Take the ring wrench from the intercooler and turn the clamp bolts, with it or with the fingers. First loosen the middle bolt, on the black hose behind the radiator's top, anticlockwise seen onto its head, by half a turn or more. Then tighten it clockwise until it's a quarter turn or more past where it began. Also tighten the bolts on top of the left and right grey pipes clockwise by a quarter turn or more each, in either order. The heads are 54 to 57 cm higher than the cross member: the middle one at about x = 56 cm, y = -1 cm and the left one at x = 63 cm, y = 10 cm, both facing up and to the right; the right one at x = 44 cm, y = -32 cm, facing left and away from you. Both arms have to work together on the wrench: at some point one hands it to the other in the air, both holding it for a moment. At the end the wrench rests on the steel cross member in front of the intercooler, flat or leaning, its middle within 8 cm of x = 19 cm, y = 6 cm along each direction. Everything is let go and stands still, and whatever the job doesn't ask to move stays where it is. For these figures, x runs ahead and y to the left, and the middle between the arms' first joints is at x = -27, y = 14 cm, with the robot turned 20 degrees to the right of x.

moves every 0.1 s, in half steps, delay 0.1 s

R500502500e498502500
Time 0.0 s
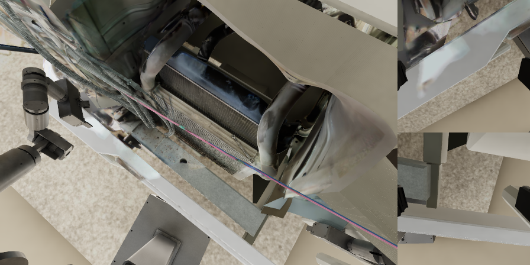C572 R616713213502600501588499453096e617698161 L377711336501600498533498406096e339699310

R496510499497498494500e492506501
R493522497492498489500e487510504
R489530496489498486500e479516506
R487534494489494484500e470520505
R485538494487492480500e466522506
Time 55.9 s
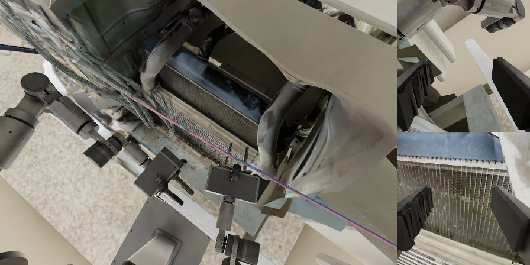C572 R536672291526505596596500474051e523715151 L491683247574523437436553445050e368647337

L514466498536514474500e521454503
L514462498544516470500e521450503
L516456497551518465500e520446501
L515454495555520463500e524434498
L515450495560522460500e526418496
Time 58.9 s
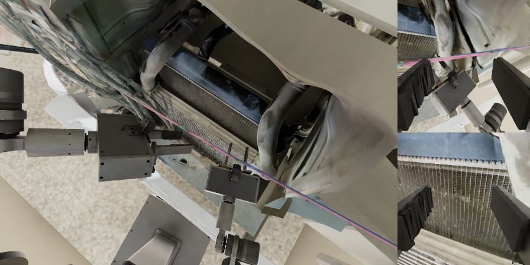C572 R536672291526505596596500474051e523715151 L494610277588546513541443429050e359530269

L492478515522504500500e488492474
L495490509512502500500e494496487
L499496504e497498496
hold
hold
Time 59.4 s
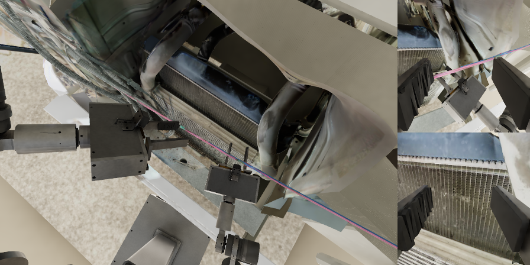C572 R536672291526505596596500474051e523715151 L492606281588544517538456419050e357528264

hold
hold
L504504510502500502500e508500499
L522510535509498503500e527506514
L544520568515498506500e550516532
L558534604518494511500e570530555
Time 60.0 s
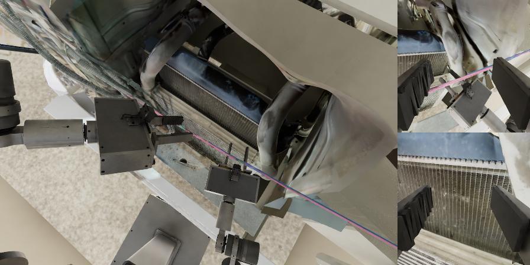C572 R536672291526505596596500474051e523715151 L495607286587545520539460417050e361530266

L568544631525492514500e584542565
L572556654529490515500e596558575
L572566675533488517500e600576587
L571574697539484516500e609592583
L553582688537482516500e603598568
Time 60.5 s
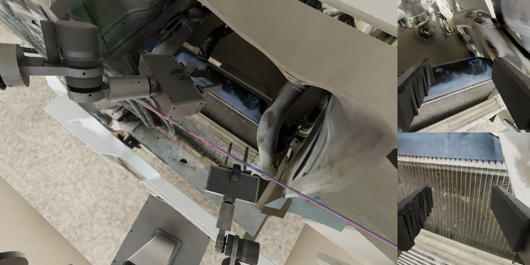C572 R536672291526505596596500474051e523715151 L513621328578547541551491415050e384544284

L539576676537484518500e590602556
L529572659537484518500e581604547
L516562635535484514500e567598536
L509550604528488512500e551582526
L503536577522490509500e537564516
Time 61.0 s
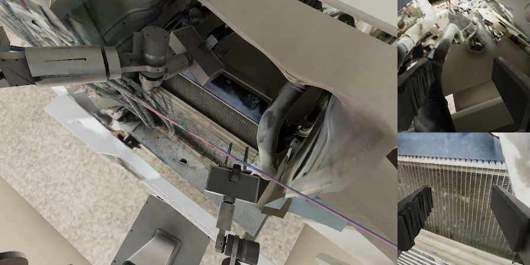C572 R536672291526505596596500474051e523715151 L522638372562538568563528427050e406570297

L501522540511494506500e520536509
L502510512e507514503
hold
hold
hold
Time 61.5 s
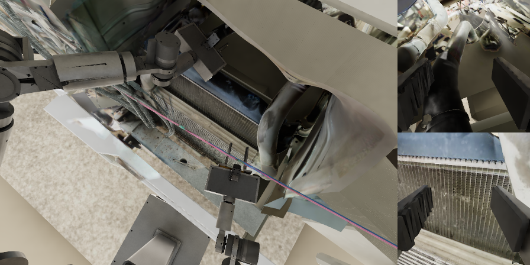C572 R536672291526505596596500474051e523715151 L522642380558535573564536432050e410578299

hold
L498502502
hold
L500504502
L500504502
L500504502
L500504502
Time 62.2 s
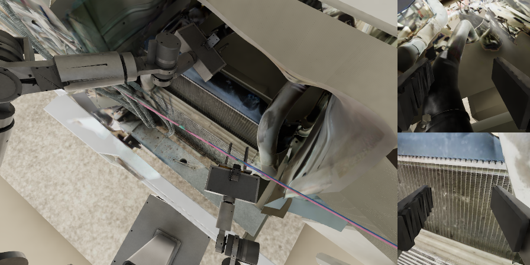C572 R536672291526505596596500474051e523715151 L522642380558535573564536432050e411578299

hold
L498504500
L498504500
L498504502
L498504502
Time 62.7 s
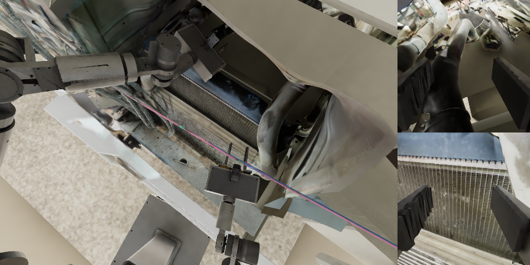C572 R536672291526505596596500474051e523715151 L522643381558535573564536432050e411579299

L500504500
L500504500
L498504502
L498504502
L498504500
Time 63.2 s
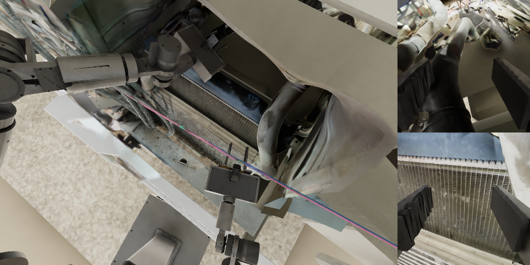C572 R536672291526505596596500474051e523715151 L521644381558535573564536432050e411579299

L498504500
L498504500
L500504500
L500504500
hold
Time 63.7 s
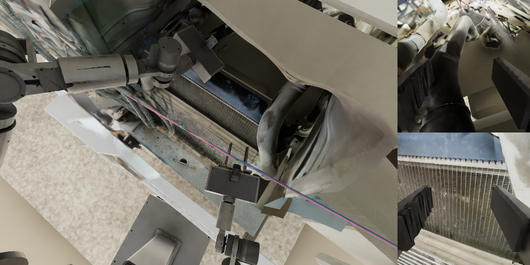C572 R536672291526505596596500474051e523715151 L521646381558535573564536432050e411579299

L498502500
L498504500
L498504500502500498500
L498504500
L498506500e495502509
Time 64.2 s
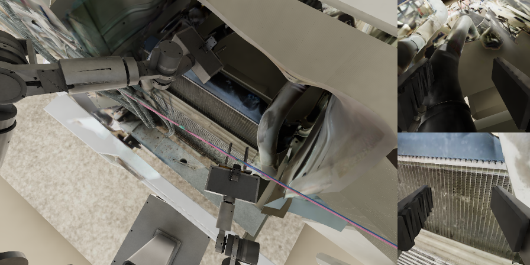C572 R536672291526505596596500474051e523715151 L521646381559534574564536432050e411579299

L498504500e493502509
hold
L498502500
hold
L498502500
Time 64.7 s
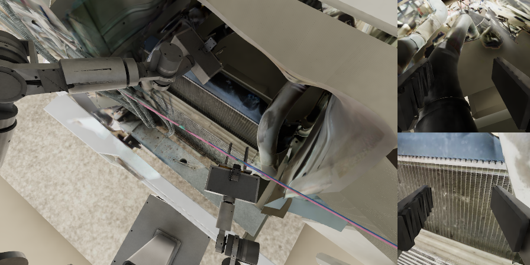C572 R536672291526505596596500474051e523715151 L520647381559534574564536432050e411580300

L498504500
hold
L498504500
hold
L498502500
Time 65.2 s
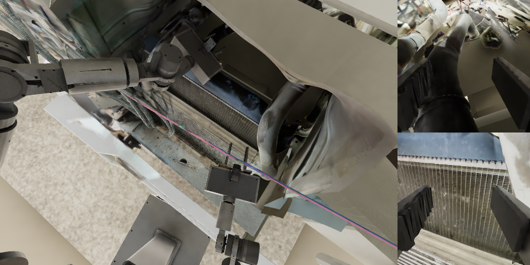C572 R536672291526505596596500474051e523715151 L520648381559534574564536432050e411580300

L498502500
L498504500
L498504498
hold
L500500500
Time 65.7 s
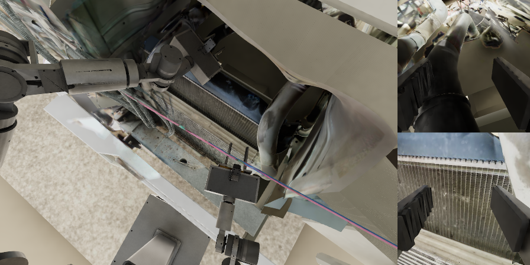C572 R536672291526505596596500474051e523715151 L520648381559534574564537432050e411580300

hold
L500500500
L502498498
L502498498
hold
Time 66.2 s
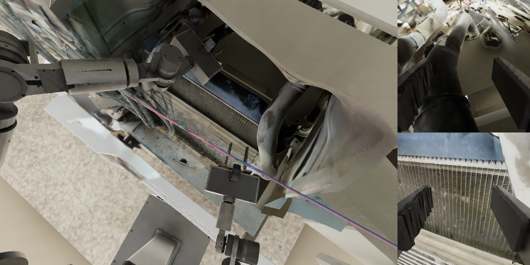C572 R536672291526505596596500474051e523715151 L520648381558534574564536432050e411580300

hold
hold
L498500500
L498502498
L498504498
L498504500
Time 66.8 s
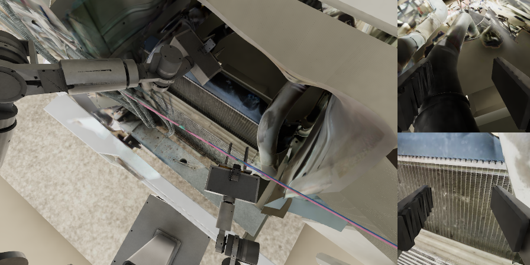C572 R536672291526505596596500474051e523715151 L520648381559534574564536432050e411580300

hold
hold
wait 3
L498504500
L498504500
L498504500
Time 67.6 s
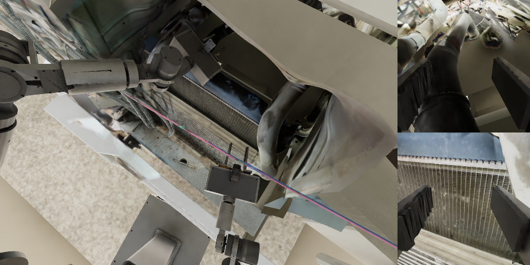C572 R536672291526505596596500474051e523715151 L520648381559534574564537432050e411580300

L498504500
L498504500
L498504500
L498504500
L498504500
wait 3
L498504500
L498504500
L498504500
L498504500
L498504500
L498504500
L498504500
L498504500
L498504500
L498504500
L498504500
L498504500
L498504500
L498504500
L498506500
L498506500
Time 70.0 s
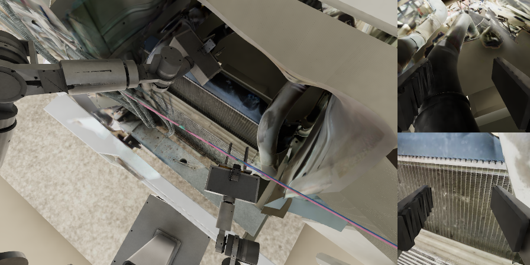C572 R536672291526505596596500474051e523715151 L520648381559533574564537432050e411580300

L498504500
L498504500
L498504500
L498504500
L498504500
L498504500
L498504500
L498504498
L496504499
L496504499
L496504499
L496502499
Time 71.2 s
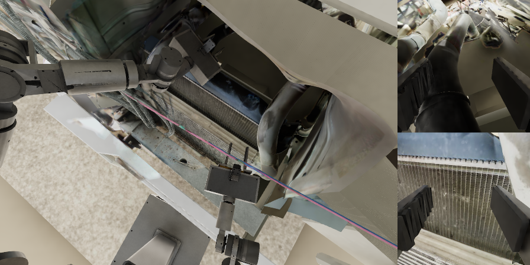C572 R536672291526505596596500474051e523715151 L519648381559533574563537432050e411580300

L496502499
L495504497
L495504497
L496504499
L496504499
